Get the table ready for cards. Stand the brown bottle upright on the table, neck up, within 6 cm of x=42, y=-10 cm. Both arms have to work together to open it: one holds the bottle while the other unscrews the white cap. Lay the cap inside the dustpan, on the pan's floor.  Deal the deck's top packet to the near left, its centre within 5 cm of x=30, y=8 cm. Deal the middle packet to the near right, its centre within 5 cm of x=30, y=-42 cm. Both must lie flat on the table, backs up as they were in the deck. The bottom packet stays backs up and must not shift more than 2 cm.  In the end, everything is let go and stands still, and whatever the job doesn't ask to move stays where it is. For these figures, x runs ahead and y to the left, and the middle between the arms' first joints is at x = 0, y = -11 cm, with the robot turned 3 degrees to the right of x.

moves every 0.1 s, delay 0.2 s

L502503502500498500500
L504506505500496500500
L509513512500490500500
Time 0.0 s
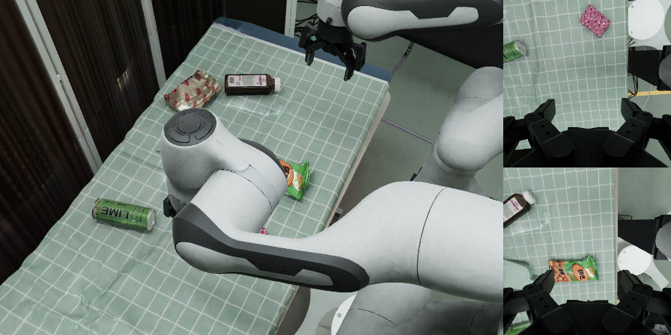C556 R543723462498600498585500448085e646640402 L479723356498600500585501447085e580640294

L515521518500485500500
L521531525500480499500
L524537528500477499500
L519532522500481499500
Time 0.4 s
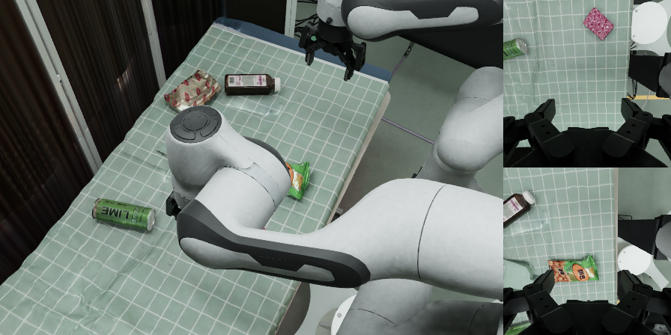C556 R543723462498600498585500448085e646640402 L480725359498600500589502455085e581640295

L519532522500480499500
L520533523501478499500
L517528520501481499500
L520531521501480499500
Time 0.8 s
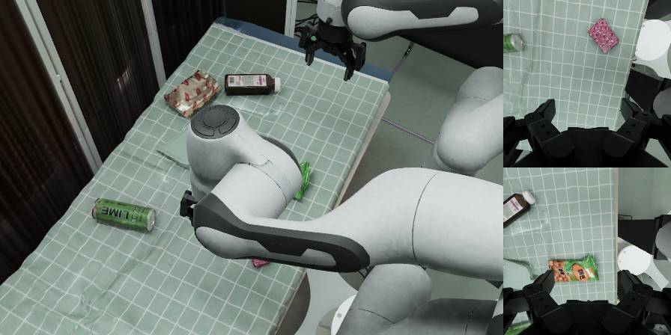C556 R543723462498600498585500448085e646640402 L486733366498600499596502473085e580639297

L521533524501478499500
L518528520500481499500
L520531522500480498500
L521533524500478498500
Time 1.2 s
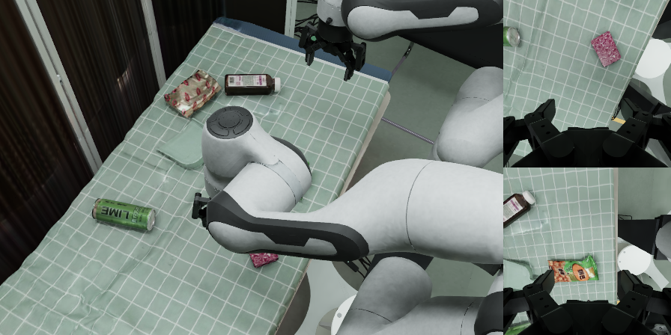C556 R543723462498600498585500448085e646640402 L491741373498600500600502491085e579638300

L518528520501481498500
L520532522500480498500
L521534524500478498500
L518529520500482499500
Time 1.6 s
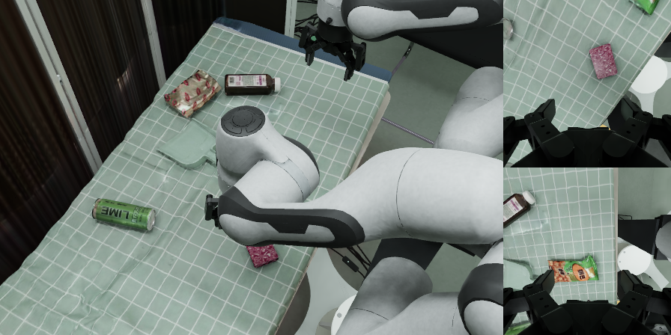C556 R543723462498600498585500448085e646640402 L496748379499600500600501510085e576636305

L518533519500484499500
L517533517500485499500
L516534516500486498500
L514533512500489498500
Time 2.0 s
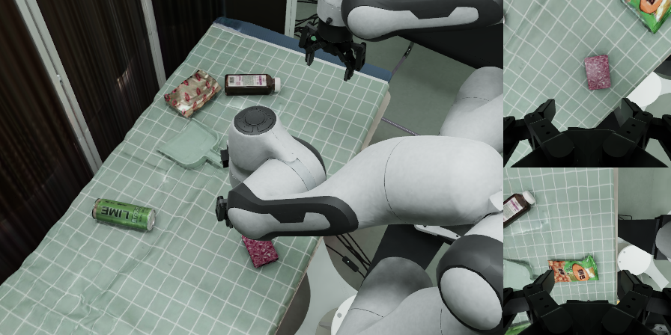C556 R543723462498600498585500448085e646640402 L500756385498600500597502526085e572634309

L510529509500492498500
L508526506500494498500
L506522505500495498500
L504519503500496499500
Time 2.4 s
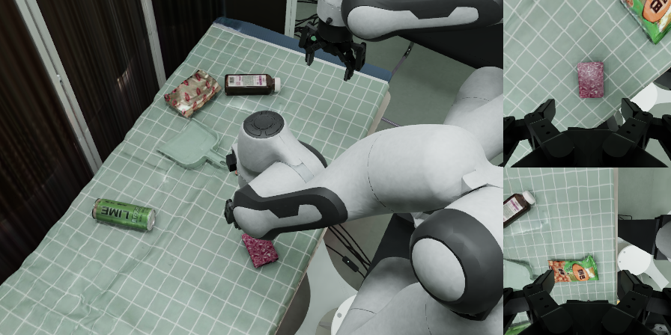C556 R543723462498600498585500448085e646640402 L504763389499600500594501534085e567633314

L503515502500496499500
L503514501500497499500
L503514500500497499500
L503515500
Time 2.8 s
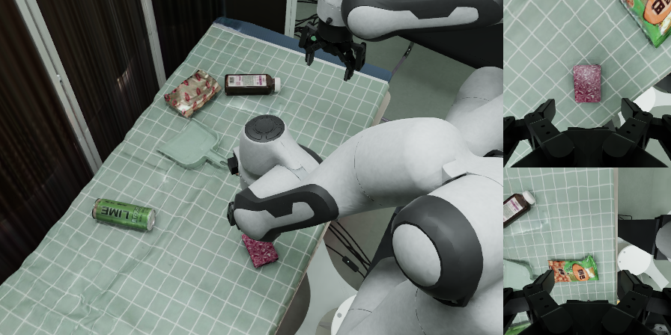C556 R543723462498600498585500448085e646640402 L505767391500600500593500536085e563632318

L503513499
L502511499
L502508498
L501506498
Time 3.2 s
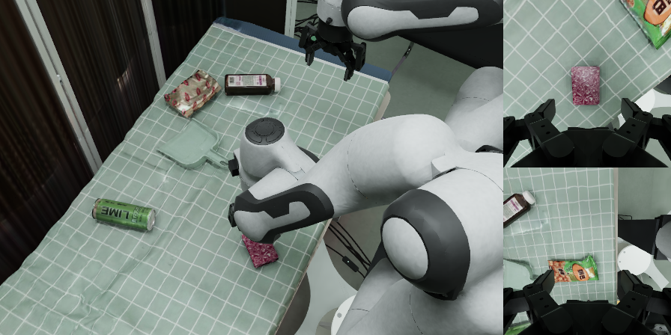C556 R543723462498600498585500448085e646640402 L506769391500600501593500536085e560632319

L501505498
L501505498
L501505498
L501505498
L501505498
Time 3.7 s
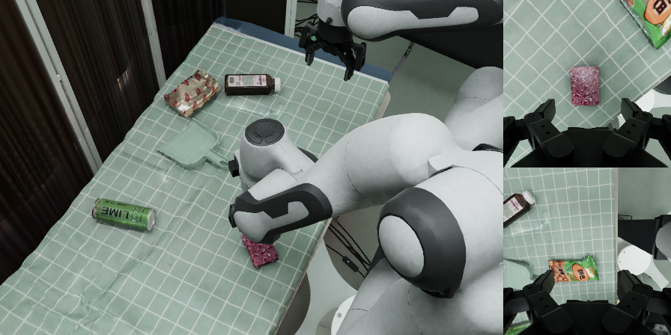C556 R543723462498600498585500448085e646640402 L506770391500600501593499537085e560632320

L500504498
L500502498
hold
hold
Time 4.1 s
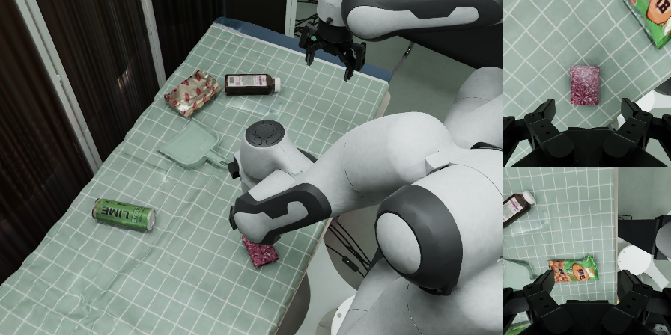C556 R543723462498600498585500448085e646640402 L506771391501600500593499538085e559632321

hold
L500507499
L499514499
L499529499
L498539499
L499537499499501499500
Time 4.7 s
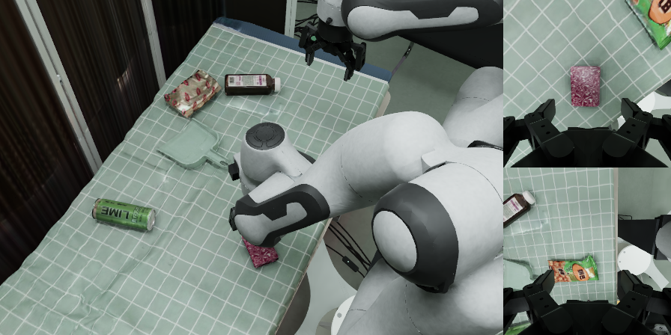C556 R543723462498600498585500448085e646640402 L506773391500600501592500538085e557632322

L500536501
L500532502
L500529503
L500521503
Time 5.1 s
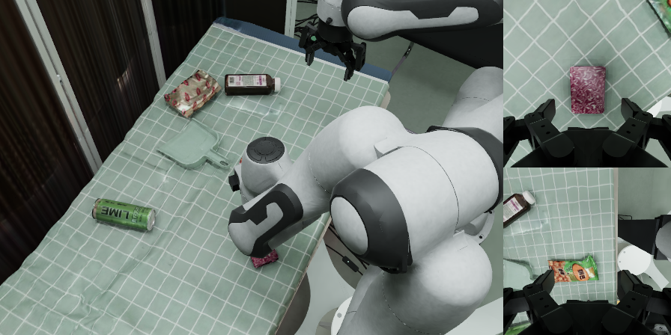C556 R543723462498600498585500448085e646640402 L505783390499600500593501538085e546633328

L500518504
L498515504
L496513504
L496513503
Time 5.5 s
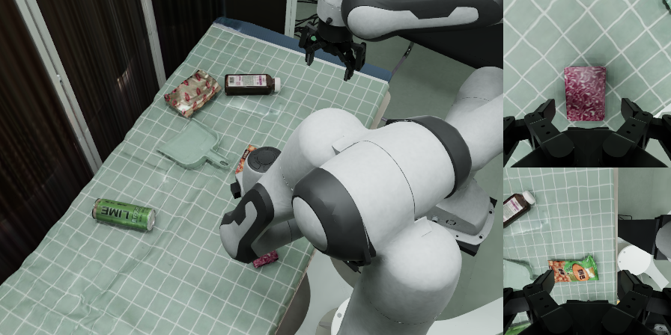C556 R543723462498600498585500448085e646640402 L506789390500600500593500537085e536634332

L496511503
L497511504
L498511504
L498510504
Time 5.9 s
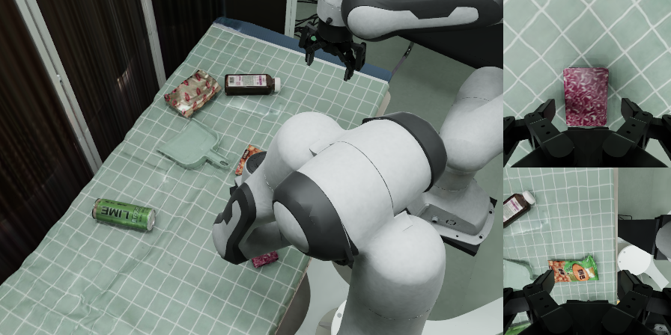C556 R543723462498600498585500448085e646640402 L506792389500600500593500538085e531636333

L498507504
L497505503
L496503503
L496502503
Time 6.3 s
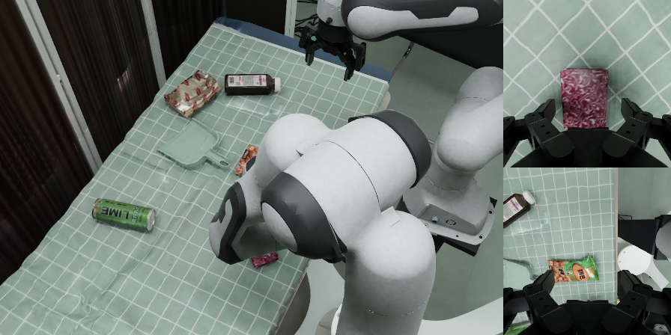C556 R543723462498600498585500448085e646640402 L506795390501600500592499538085e528637334

L496501503
L496501503
L496501502
L496501502
L496501502
L496501502
L496501502
L497501502
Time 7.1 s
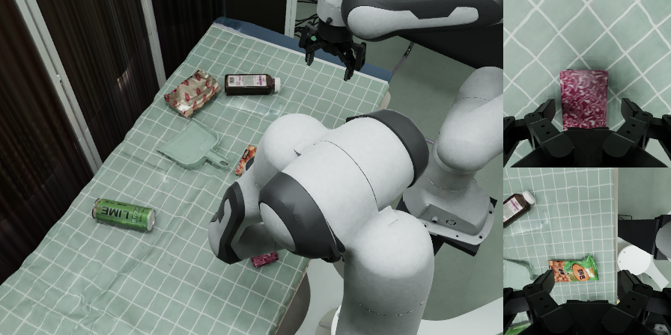C556 R543723462498600498585500448085e646640402 L506795390501600501592499538085e527637335

L498502501
hold
hold
hold
